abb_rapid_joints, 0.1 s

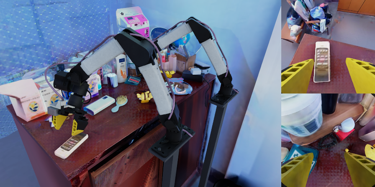R joints 30 124 89 -36 37 56, 455 -98 47, 52 -40 -75, -56 -83 5, 75. L joints 30 114 78 -44 -40 -73, 291 534 65, -20 63 -75, 96 29 -1, 76. Camera -322 770 564, 60 -63 -50, -73 -69 0
T_ROB_R: MoveAbsJ [29.5,123.8,88.7,-36.5,37.3,56.3], vmax, fine, tool0;
T_ROB_R: g_MoveTo 75.4;
T_ROB_L: MoveAbsJ [30.1,114.1,78.4,-43.6,-40.3,-72.7], vmax, fine, tool0;
T_ROB_L: g_MoveTo 75.7;

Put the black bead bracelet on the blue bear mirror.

T_ROB_R: MoveAbsJ [29.4,124.1,89.7,-34.3,39.9,57.1], vmax, fine, tool0;
T_ROB_R: g_MoveTo 76.0;
T_ROB_L: MoveAbsJ [30.7,114.0,78.2,-42.4,-40.2,-71.7], vmax, fine, tool0;
T_ROB_L: g_MoveTo 75.8;
